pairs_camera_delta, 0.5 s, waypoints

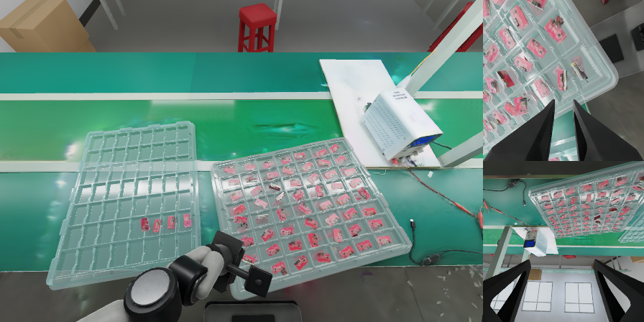R 311 174 204, 2 -11 99, -100 1 2, 89. L -14 240 485, 34 40 85, -37 89 -27, 24. Camera 615, 1 -49 -87

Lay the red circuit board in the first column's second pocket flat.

L: position x=+22 y=+12 z=+30 rotation rx=+0.1 ry=+0.5 rz=-0.3 grip=+1
